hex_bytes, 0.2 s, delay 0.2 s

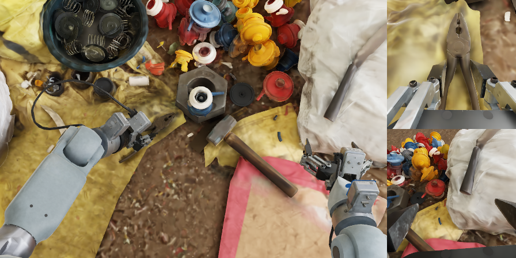R 304 969 239, 4 57 82, 100 3 -7, 101. L -117 1210 331, 46 81 37, 62 0 -79, 33. Camera 1222, 0 96 27, 100 0 0

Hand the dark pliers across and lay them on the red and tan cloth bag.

80080080080080080000081D8047EB80680D807FFF
